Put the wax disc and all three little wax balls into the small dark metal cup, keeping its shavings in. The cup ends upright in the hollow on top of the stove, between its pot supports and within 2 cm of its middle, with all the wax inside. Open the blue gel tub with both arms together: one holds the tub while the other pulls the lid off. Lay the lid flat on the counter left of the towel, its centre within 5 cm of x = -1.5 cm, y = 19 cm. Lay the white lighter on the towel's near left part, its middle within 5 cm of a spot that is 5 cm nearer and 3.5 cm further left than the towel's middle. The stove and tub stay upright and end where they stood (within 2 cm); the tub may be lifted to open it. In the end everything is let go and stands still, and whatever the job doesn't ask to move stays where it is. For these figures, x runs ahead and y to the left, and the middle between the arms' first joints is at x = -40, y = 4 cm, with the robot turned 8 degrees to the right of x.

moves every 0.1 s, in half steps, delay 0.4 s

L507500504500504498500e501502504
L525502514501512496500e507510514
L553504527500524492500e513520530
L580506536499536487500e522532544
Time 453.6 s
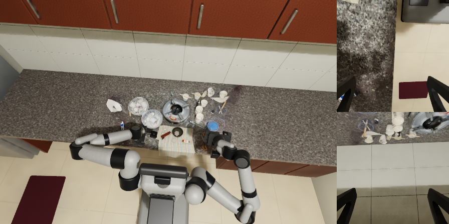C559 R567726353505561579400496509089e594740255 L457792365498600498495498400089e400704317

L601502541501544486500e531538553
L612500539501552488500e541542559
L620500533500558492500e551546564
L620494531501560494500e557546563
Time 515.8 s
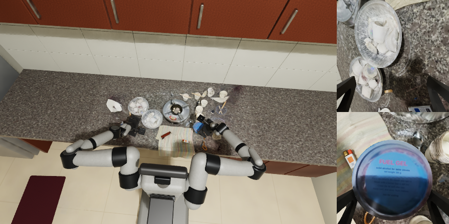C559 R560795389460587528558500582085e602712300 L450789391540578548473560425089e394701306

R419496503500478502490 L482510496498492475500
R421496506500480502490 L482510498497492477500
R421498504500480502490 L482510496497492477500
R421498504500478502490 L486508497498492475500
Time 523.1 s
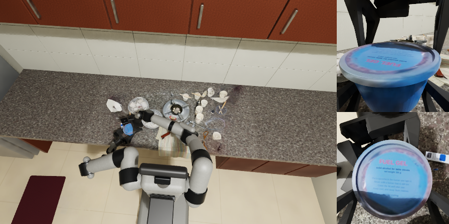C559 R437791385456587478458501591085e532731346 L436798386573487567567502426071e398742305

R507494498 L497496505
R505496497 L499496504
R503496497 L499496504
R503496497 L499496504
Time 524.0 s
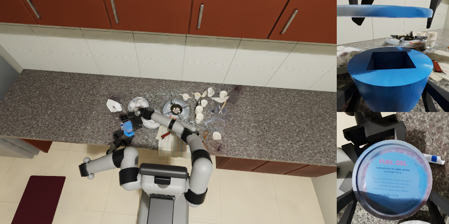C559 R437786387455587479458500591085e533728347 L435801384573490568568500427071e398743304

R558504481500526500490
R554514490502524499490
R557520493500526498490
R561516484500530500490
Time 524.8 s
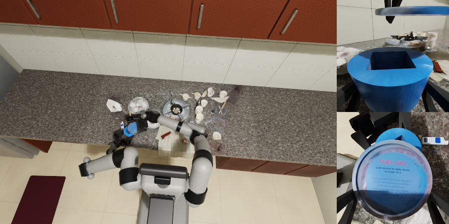C559 R448785383452587487476500597085e546732345 L435801384572489568568500427071e398743304

R532542493500526500490
R522560495502532500490
R511552488498522500490
R504556491498520500490
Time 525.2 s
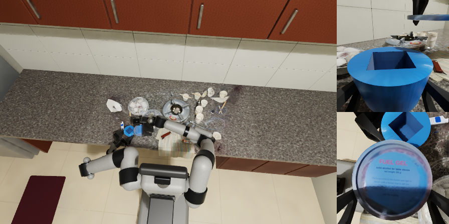C559 R459787379450587496492501600085e556737340 L435801384572489568568500427071e398743304

R498562501504524501490
R493570494500524502490
R498576493500524500490
R498568500502524499490
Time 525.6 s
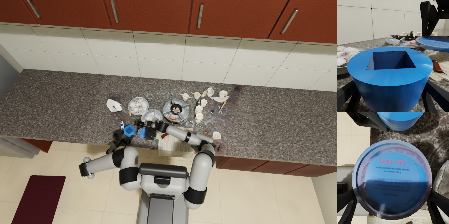C559 R463796378451587504510501600085e558747335 L435801384572489568568500427071e398743304

R496560499502522499490
R498542501502516499490
R497532503502508500490
R499528506502506500490
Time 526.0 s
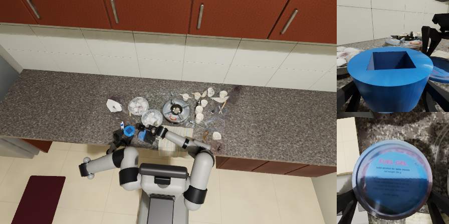C559 R463809377452587512525501597085e555758329 L435801384572489568568500427071e398743304

R500524510504506499490
R497520505
R496516507
R497516505
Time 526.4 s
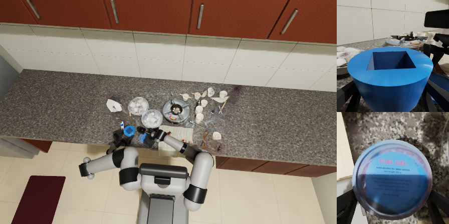C559 R463817376453587515534502594085e553764324 L435801384572489568568500427071e398743304

R497514505
R497512505
R497514505
R497510505
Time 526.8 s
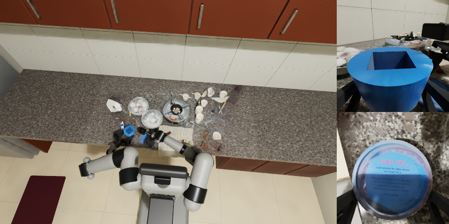C559 R463821376454587516535502593084e552766323 L435801384572489568568500427071e398743304

R497506503504502501514
R495500505504502501506
R497500505504502499506
R499500506
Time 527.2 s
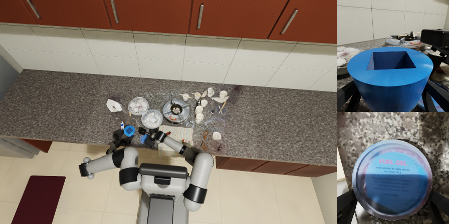C559 R463824376454587516536502593084e552766323 L435801384572489568568500427071e398743304

R497500505
hold
hold
hold
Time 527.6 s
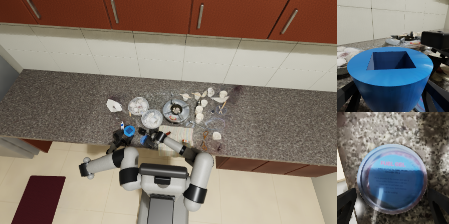C559 R463824376454587516536502593089e551767322 L435801384572489568568500427071e398743304

hold
hold
hold
hold
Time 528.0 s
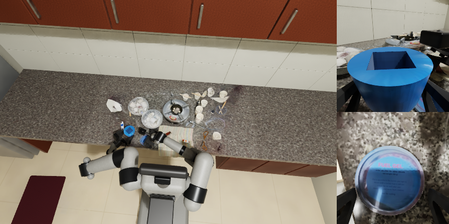C559 R463824377454587518537500593089e551767322 L435801384572489568568500427071e398743304

R509480496500498500500
R518460494
R508446502500484500500
R492442515498470500500
R480436524498464501500
R479436528500462500500
R472434522498460500500
R472432524498460500500
